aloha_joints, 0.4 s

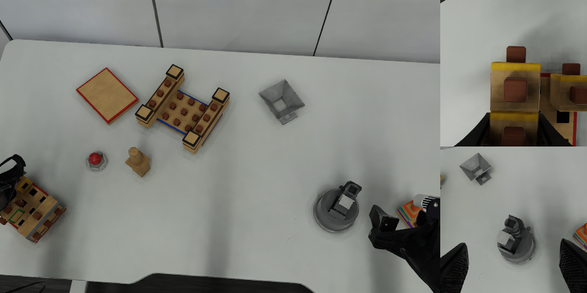R joints -4 44 -41 14 47 -6, 229 -282 266, 71 14 -69, 1 -98 -19, 73. L joints 27 89 -40 13 31 -42, 241 460 71, 16 22 -96, 85 -52 2, 31. Camera 28 -14 943, 40 4 -92, 9 -100 0
[0.480, 1.554, -0.701, 0.235, 0.546, -0.727, 0.31, -0.078, 0.765, -0.711, 0.244, 0.825, -0.099, 0.74]

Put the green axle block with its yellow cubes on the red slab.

[0.489, 1.603, -0.668, 0.254, 0.503, -0.752, 0.00, -0.078, 0.765, -0.711, 0.244, 0.825, -0.099, 0.74]
